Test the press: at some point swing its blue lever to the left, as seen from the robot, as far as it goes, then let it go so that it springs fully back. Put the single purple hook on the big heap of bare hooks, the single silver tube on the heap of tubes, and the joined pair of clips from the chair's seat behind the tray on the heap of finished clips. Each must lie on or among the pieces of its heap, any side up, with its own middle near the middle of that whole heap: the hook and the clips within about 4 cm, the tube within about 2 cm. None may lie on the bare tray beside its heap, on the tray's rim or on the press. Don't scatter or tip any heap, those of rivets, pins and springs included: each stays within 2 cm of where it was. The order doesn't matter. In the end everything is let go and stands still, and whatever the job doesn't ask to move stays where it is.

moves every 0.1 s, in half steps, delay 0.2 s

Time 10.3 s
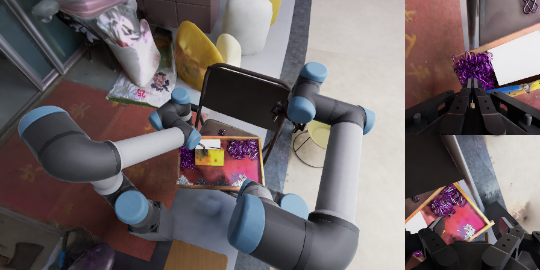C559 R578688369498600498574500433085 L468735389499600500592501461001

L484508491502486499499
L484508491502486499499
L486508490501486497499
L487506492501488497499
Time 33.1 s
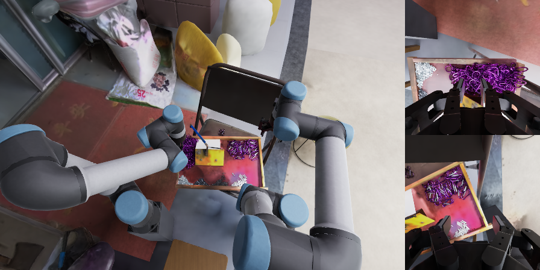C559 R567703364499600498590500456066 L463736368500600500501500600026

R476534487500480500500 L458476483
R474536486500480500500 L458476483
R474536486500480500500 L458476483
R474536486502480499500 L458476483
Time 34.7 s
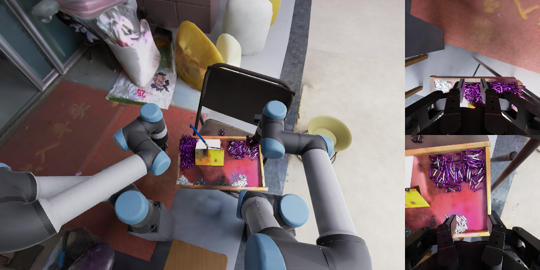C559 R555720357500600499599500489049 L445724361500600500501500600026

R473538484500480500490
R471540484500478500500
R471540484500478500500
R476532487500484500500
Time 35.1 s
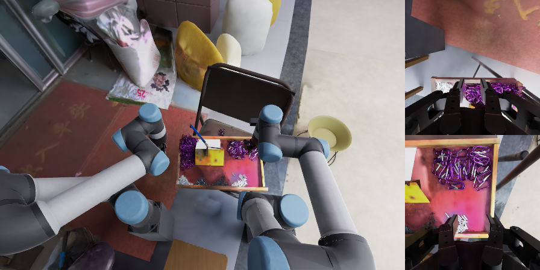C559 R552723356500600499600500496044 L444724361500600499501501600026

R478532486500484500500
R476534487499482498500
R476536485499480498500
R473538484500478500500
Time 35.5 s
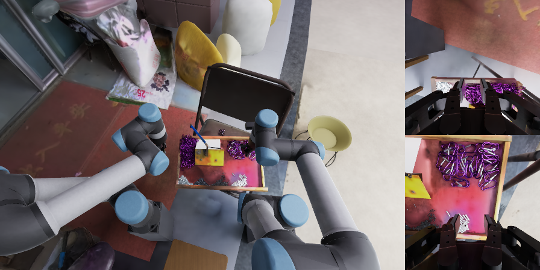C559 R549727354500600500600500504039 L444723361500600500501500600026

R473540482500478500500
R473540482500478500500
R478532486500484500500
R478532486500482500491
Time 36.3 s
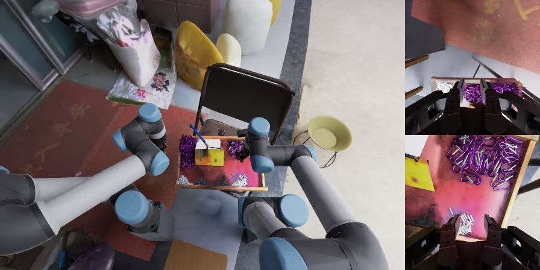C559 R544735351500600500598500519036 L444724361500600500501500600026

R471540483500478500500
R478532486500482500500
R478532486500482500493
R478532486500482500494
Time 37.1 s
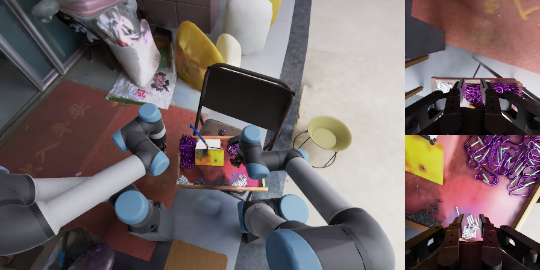C559 R538743348500600501594500534024 L444724361500600500501500600026

R481528487498486501500
R481526487500486500500
R486522490500488500500
R486520490500490500500
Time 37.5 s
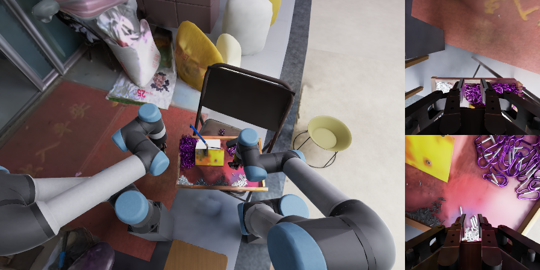C559 R536747347500600500591500541019 L444724361500600500501500600026

R489518491500490500500
R489516491500492500500
R489516491500492500500
R490514491500492500500
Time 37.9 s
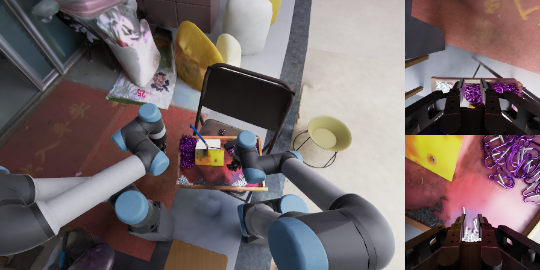C559 R534749346500600500590500544019 L444724361500600500501500600026

R491514492500492500500
R491512492500494500500
R494512494500494500500
R494510494
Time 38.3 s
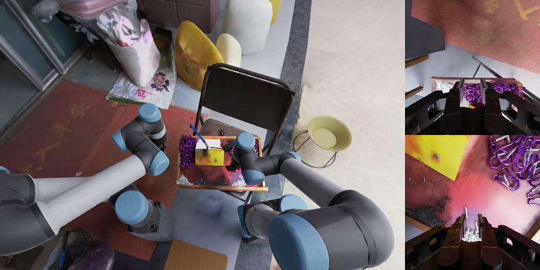C559 R533750346500600501588500547019 L444724361500600500501500600026

R494510494498494501500
R494510494
R494510494
R494510494500496500500
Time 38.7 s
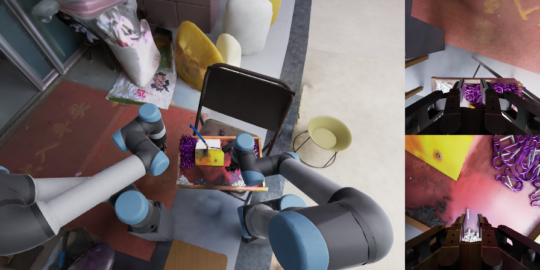C559 R532751345500600501587500549019 L444724361500600500501500600026

R494508494
R496508493500496500500
R496508495
R496508495499494498500
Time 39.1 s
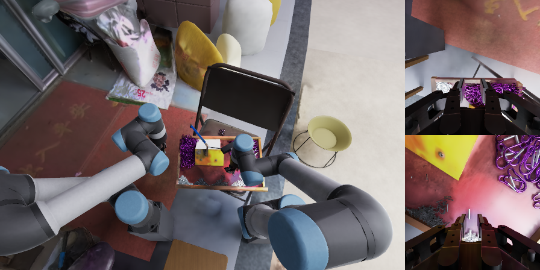C559 R531752345500600501587500550019 L444724361500600499501500600026

R496510495
R496508495
R496508495
R497506497
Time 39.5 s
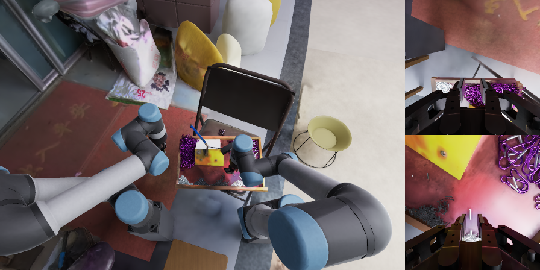C559 R531753345500600501586500552019 L444724361500600499501500600026

R499504496
R499502496
R501502496
hold
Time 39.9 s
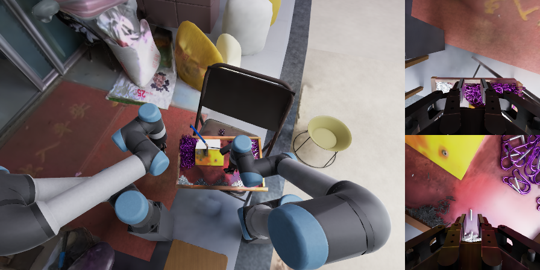C559 R530754344500600501585500552019 L444724361500600499501500600026

hold
hold
hold
hold
hold
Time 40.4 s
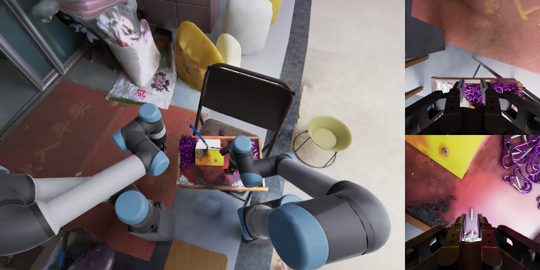C559 R530754344500600500585499553019 L444724361500600499501500600026

R499504503
R499510503
R499516503
R500518500
R500520500
R500518500
R500516500
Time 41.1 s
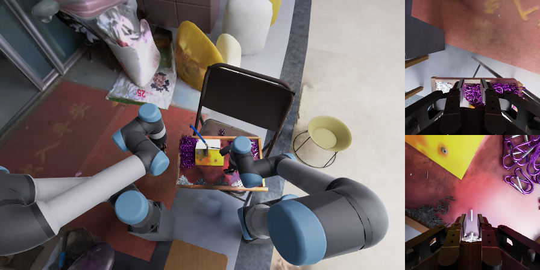C559 R530755344500600501585499552019 L444724361500600499501500600026

R500516500
R500512500
R500512500
R500510500
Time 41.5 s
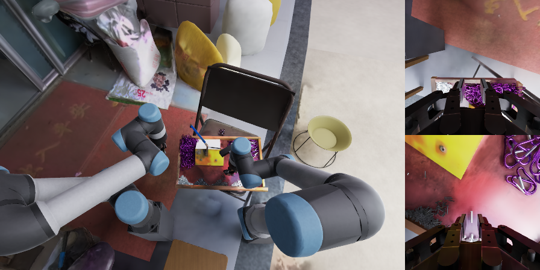C559 R530757344500600501585499552019 L444724361500600499501500600026

R500510500
R500510500
R500510500
R499510498
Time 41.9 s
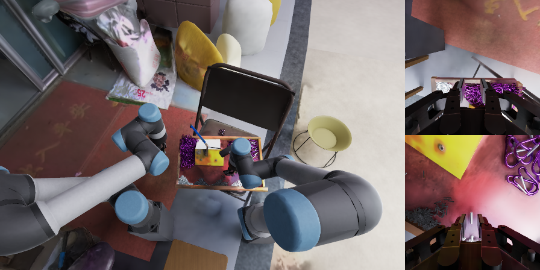C559 R530758344500600501585499552019 L444724361500600499501500600026

R499510498
R499510498
R500508500
R500508500
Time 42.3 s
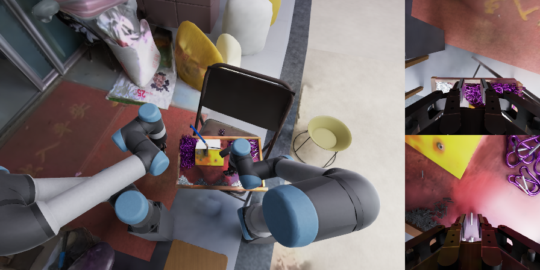C559 R530759344500600501585499552019 L444724361500600499501500600026

R500508500
R500510500
R500508500
R500506500
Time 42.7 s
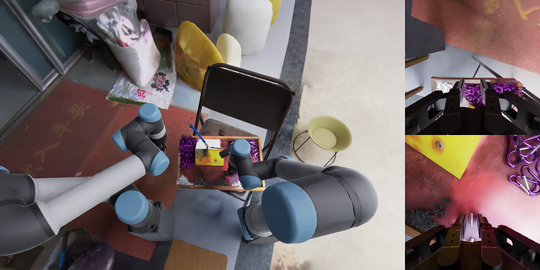C559 R530760344500600501585499552019 L444724361500600499501500600026

R500504500
hold
hold
hold
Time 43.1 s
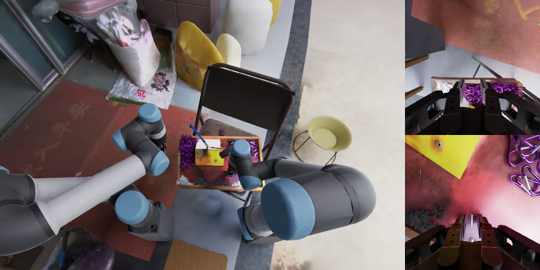C559 R530761344500600501585499552019 L444724361500600499501500600026

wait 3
R500500500501500502481
R500500500501500502481
R500500500501500502481
hold
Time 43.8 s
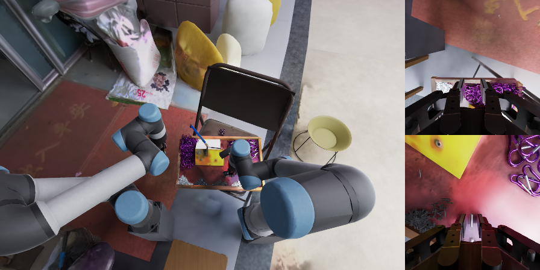C559 R530761344500600500585499552019 L444724361500600499501500600026

R500500500500500500490
hold
hold
hold
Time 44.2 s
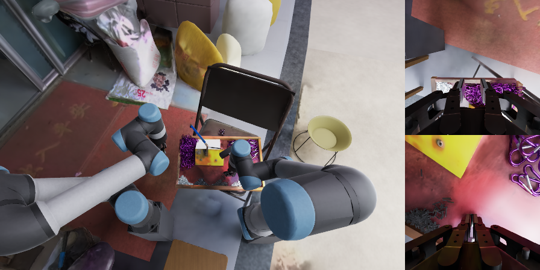C559 R530761344500600500585500553004 L444724361500600499501500600026

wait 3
R500488500
R501476497
R501468497
R506464494
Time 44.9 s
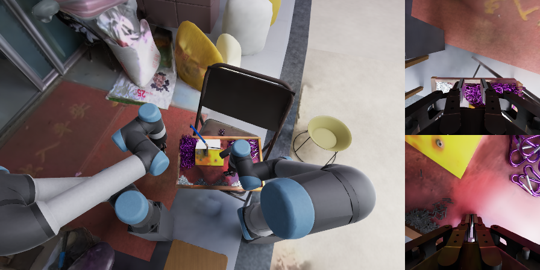C559 R530761344500600500585500553004 L444724361500600499501500600026

R511462488
R513466487
R515474482
R518482479
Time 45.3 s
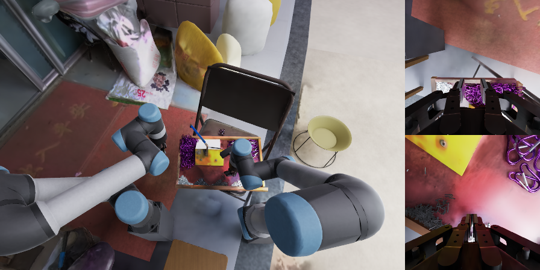C559 R531758343500600500585500553004 L444724361500600499501500600026

R519488476
R518494477
R518496477
R516498478
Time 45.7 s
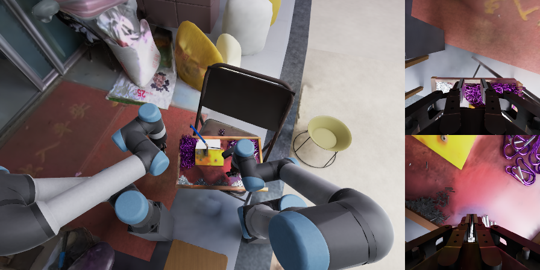C559 R533755341500600500585500553004 L444724361500600499501500600026

R516498480
R514498480
R514498480
R513498483
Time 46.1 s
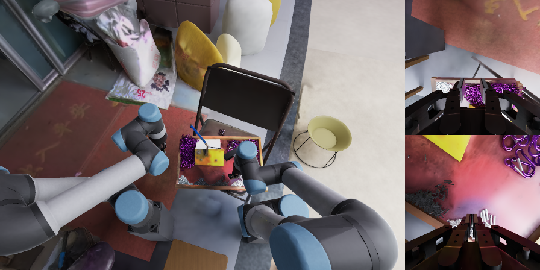C559 R535755338500600500585500553004 L444724361500600499501500600026

R512500485
R510502486
R509504489
R507506489
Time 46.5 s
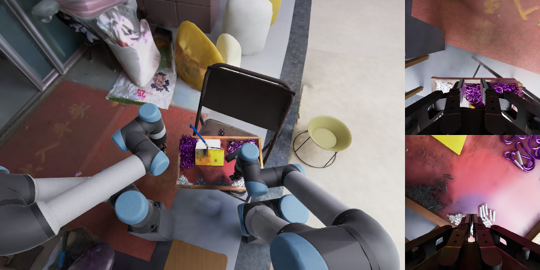C559 R536755336500600500585500553004 L444724361500600499501501600026

R506506492
R506506492
R506504492
R504504494
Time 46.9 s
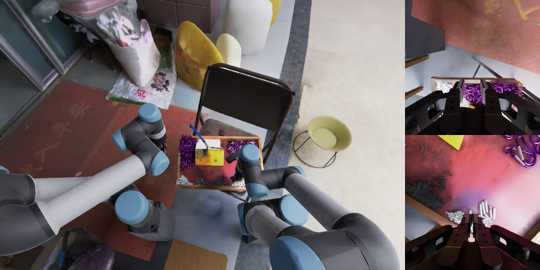C559 R537755335500600500585500553004 L444724361500600499501501600026

R504502494
R503504497
R501504497
R502506499
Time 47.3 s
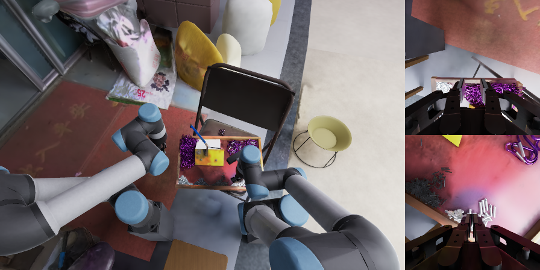C559 R538756334500600500585500553004 L444724361500600499501501600026

R502506499
R502508499
R502508499
R499508498
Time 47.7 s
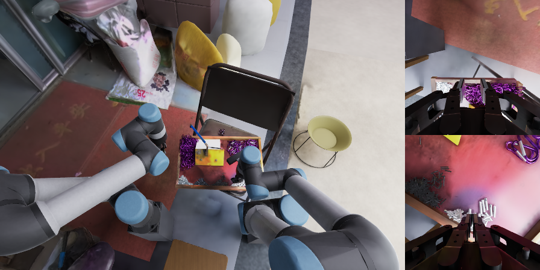C559 R538757334500600500585500553004 L444724361500600499501501600026

R499506498
R499504498500500500514
R499502498500500500511
R500502500500500500511
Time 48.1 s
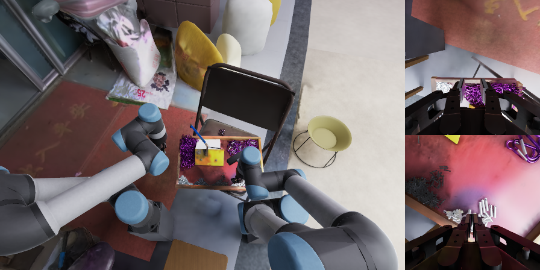C559 R538757334500600500585500553004 L444724361500600499501501600026

R500500500500500500511
hold
hold
hold
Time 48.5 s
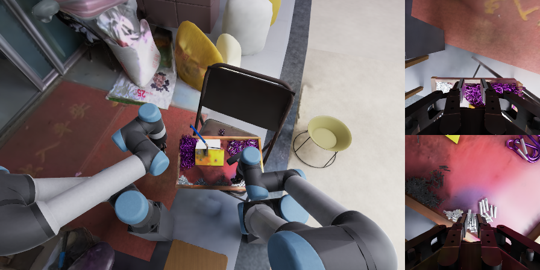C559 R538758334500600500585500553015 L444724361500600499501501600026

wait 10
R499488504500498500500
R498478507500494500500
R499466511500492500500
R498458511500490500500
R499460511500492500500
R498468520499484498500
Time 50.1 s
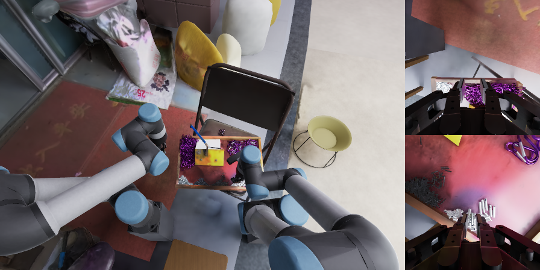C559 R538756334500600500584500554015 L444724361500600499501501600026

R497478528497478499500
R497486539497470497500
R497492539497470497500
R495494542497468497506
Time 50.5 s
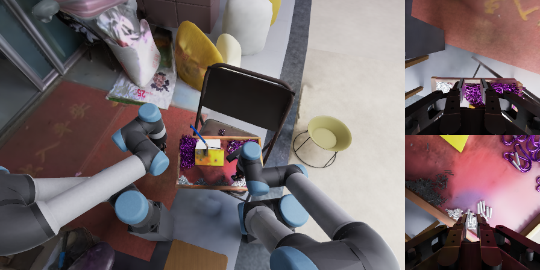C559 R538752336500600500582500558015 L444724361500600499501501600026

R496496544497466497506
R495496546497464497506
R496496544497468497506
R496496544499466496500
